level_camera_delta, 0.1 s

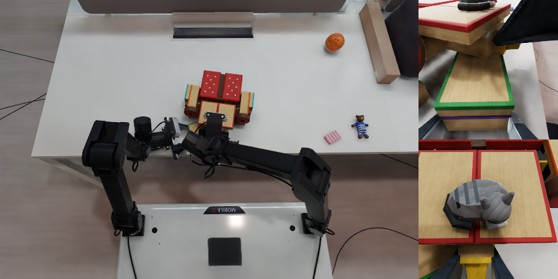R 24 835 353, 10 70 70, 99 0 -15, 31. L -67 888 365, 93 26 27, 28 0 -96, 63. Camera 907, 1 93 36, 100 -1 0

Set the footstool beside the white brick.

R500501501500500500515 L500500500500499500520
